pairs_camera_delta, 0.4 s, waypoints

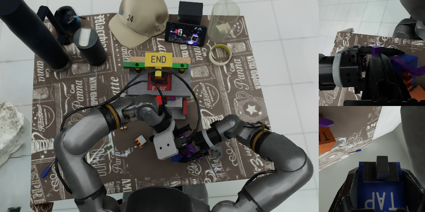R 64 143 738, -81 50 31, 17 71 -68, 44. L 67 120 668, 57 68 46, -82 46 34, 0. Camera 873, -2 -27 -96

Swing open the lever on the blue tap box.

R: grip=-44 | L: position x=+10 y=+3 z=+7 rotation rx=-0.2 ry=-0.3 rz=-0.2
